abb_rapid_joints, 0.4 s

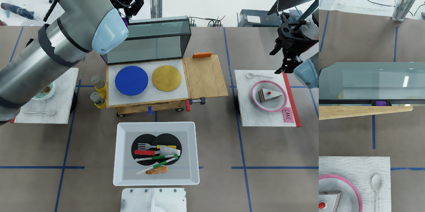R joints 68 -73 99 -88 135 -54, 573 -499 213, 0 6 -100, 100 -4 0, 87. L joints -54 -155 -89 -65 -116 -57, 626 73 393, 18 2 -98, 9 -100 0, 17. Camera 177 -26 811, 35 -1 -94, -2 -100 0
T_ROB_R: MoveAbsJ [68.0,-72.6,98.9,-88.0,134.6,-53.6], vmax, fine, tool0;
T_ROB_R: g_MoveTo 86.9;
T_ROB_L: MoveAbsJ [-53.9,-155.1,-89.0,-65.4,-116.3,-56.7], vmax, fine, tool0;
T_ROB_L: g_MoveTo 17.5;

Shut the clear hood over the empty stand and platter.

T_ROB_R: g_MoveTo 87.6;
T_ROB_L: MoveAbsJ [-50.3,-152.5,-96.4,-63.4,-111.9,-60.4], vmax, fine, tool0;
T_ROB_L: g_MoveTo 0.1;
